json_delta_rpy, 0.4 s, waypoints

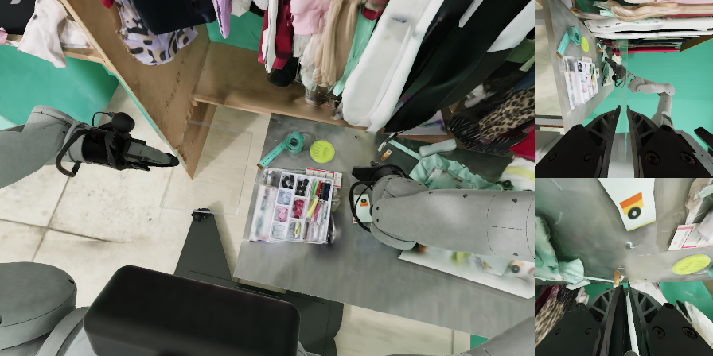R 436 -248 62, 65 -6 -75, 8 100 -1, 17. L 291 194 201, 3 -100 -7, 0 -7 100, 15. Camera 105 -40 767, 32 7 -94, 23 -97 0

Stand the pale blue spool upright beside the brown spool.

{"right": {"position": {"x": -37.7, "y": 35.4, "z": 51.8}, "rotation": {"roll": 1.7, "pitch": 13.0, "yaw": 0.9}, "grip": 0.16}, "left": {"position": {"x": -0.1, "y": -0.2, "z": -0.1}, "grip": 0.00}}
